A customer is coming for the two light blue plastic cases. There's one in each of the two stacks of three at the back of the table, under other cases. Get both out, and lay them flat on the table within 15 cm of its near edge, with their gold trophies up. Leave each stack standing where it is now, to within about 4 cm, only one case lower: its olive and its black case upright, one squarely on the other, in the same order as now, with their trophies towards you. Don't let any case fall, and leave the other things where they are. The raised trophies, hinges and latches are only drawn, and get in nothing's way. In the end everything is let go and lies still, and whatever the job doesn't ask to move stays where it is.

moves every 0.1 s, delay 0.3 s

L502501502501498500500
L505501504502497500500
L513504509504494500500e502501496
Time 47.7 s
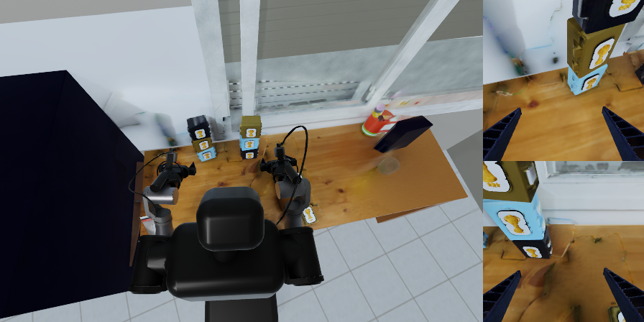C565 R532753378484558580598502519104e547749274 L422755373508559581600500490103e417750266

L517506513505490501500e505501496
L526509516506489502500
L529508519508488501500
L532509519508488500500e521500506
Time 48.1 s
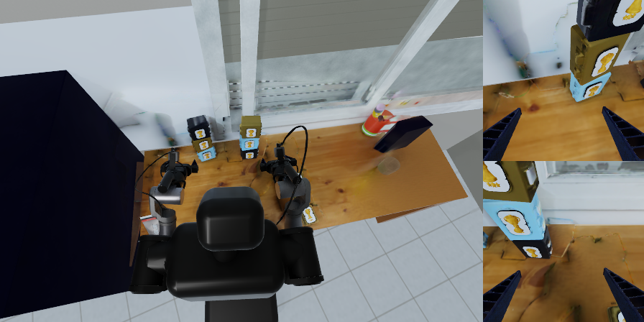C565 R532753378484558580598502519104e547749274 L424755376500555584600501499103e419751266

L529510518507487501500e506498516
L530508520508488502500
Re500500500 L520506512504494501500e499497520
Re500500500 L510504504e487498514
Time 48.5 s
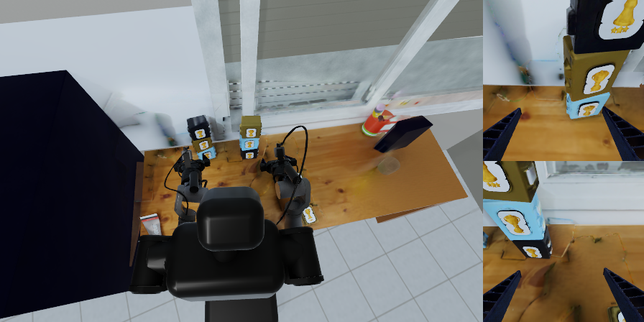C565 R532753378484558580598502519104e547749274 L433758384481544588598502520103e428751267

L509502509504494502500
Re500500500 L512502509504494501500e507497515
Re500500500 L511505503e494497513
L505502507503495501500
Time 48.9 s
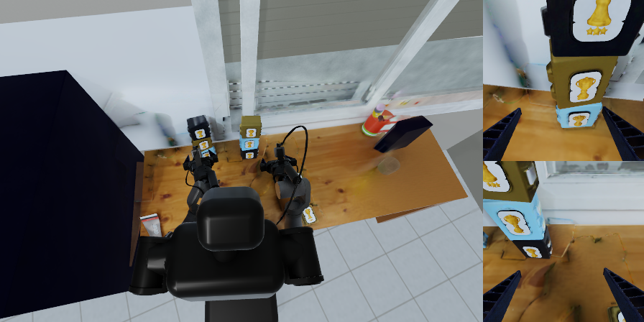C565 R532753378484558580598502519104e547749274 L439759388471538588595502531103e428750274

L516504513505491501500
L518505511504493501500e511491525
L510503507502496502500e501492521
L503501503
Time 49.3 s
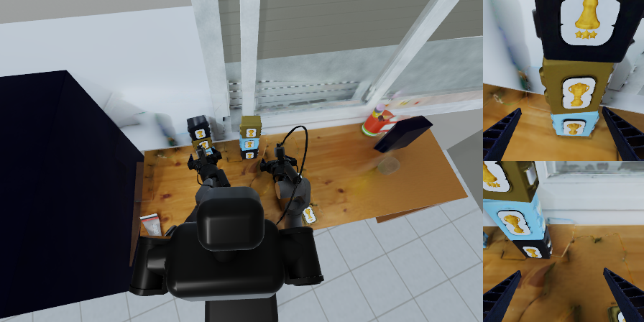C565 R532753378484558580598502519104e547749274 L443761392463534587592500539103e430749280

L501500501
L499500500
hold
hold
